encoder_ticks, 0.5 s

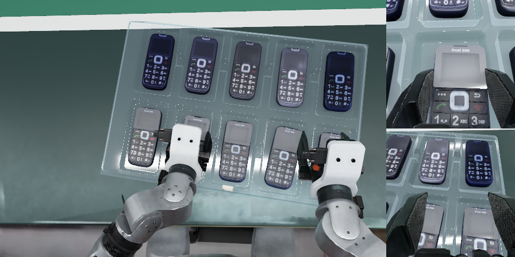R joints 17 -36 2 -54 56 42 -41, 233 -175 95, 85 -3 -53, -3 -100 0, 60. L joints -6 19 -31 -34 -48 53 53, 248 51 27, 74 -10 -67, -14 -99 -1, 48. Camera 157 -12 703, 14 10 -99, 3 -100 -9
2247,1636,2073,1436,2682,2527,1586,60,1978,2261,1691,1661,1505,2651,2656,48

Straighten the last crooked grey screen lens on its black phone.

2247,1636,2073,1436,2683,2527,1586,61,1978,2261,1690,1661,1505,2650,2657,61
